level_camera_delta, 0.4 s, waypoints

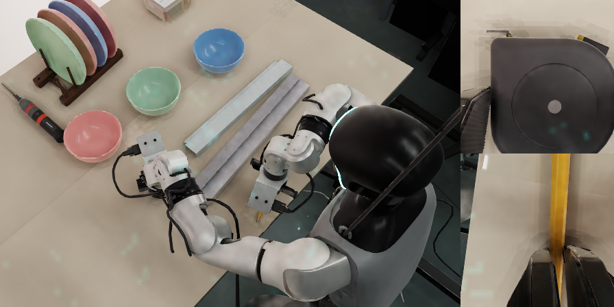R 89 1012 494, -3 100 -2, -89 -1 45, 6. L -157 996 519, -13 91 40, 95 0 31, 58. Camera 1026, 0 86 51, 100 0 0

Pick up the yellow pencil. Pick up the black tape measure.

R506496497499499497494 L500493500500500500459
